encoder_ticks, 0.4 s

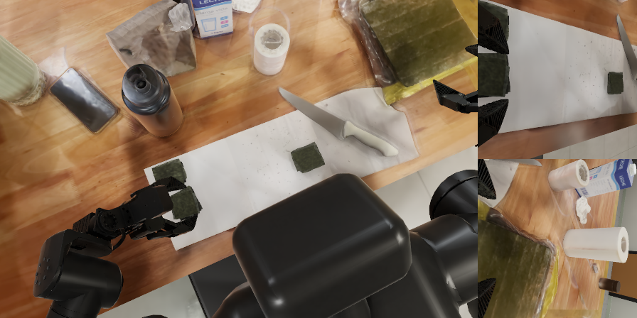R joints 34 -9 -59 -139 -4 44 72, 271 -454 155, 76 28 -59, 35 -94 1, 95. L joints 23 57 -8 -139 0 32 -59, 231 130 34, -1 -63 -78, -100 1 1, 61. Camera 136 55 1020, 14 -6 -99, -40 -91 0
2430,1950,1379,471,2008,2548,2873,95,2314,2696,1954,462,2044,2413,1375,61

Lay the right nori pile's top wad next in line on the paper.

2430,1950,1379,471,2008,2548,2873,95,2063,2550,1616,394,1883,2670,1366,61
